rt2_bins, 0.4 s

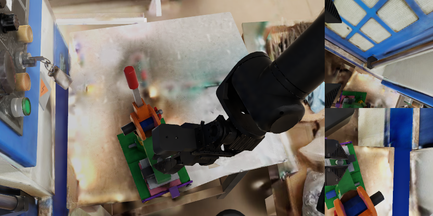R 326 -117 161, 34 37 -87, 77 -64 3, 11. L 265 234 528, 54 -9 -84, -16 -99 0, 108. Camera 169 35 1039, 26 -26 -93, -71 -71 0

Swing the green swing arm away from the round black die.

0 124 105 130 129 127 140 255 128 128 128 128 128 128 0
